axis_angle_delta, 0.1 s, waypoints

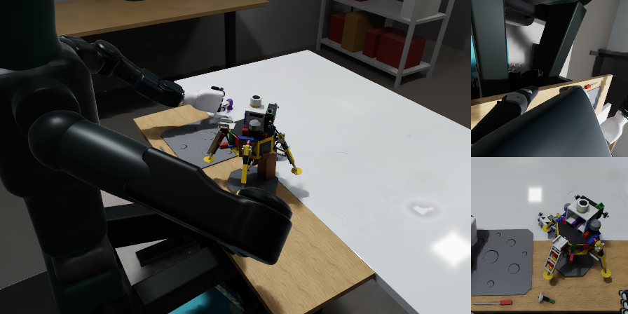R 242 -125 82, -8 69 -71, -13 70 70, 28, tips -29 57 214, -22 101 208, -28 67 143, -46 80 131, -69 90 130. L 605 362 49, 79 37 -50, 43 -90 1, 38, tips 6 64 219, 1 121 214, 16 74 153, 34 84 140, 58 94 142. Camera -34 -789 747, 42 69 -58, 85 -52 -1

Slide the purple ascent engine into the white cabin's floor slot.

right position: 0.0 0.0 0.0; rotation: -0.04 1.00 0.05 0.4; gripper: 3.4; thumb: 0.0 0.0 0.0; index: 0.0 -0.1 0.0; middle: 0.0 0.0 0.0
left position: 0.2 0.4 -0.7; rotation: -0.35 0.52 0.78 0.5; gripper: 4.5; thumb: 0.0 0.1 0.0; index: 0.0 -0.1 0.0
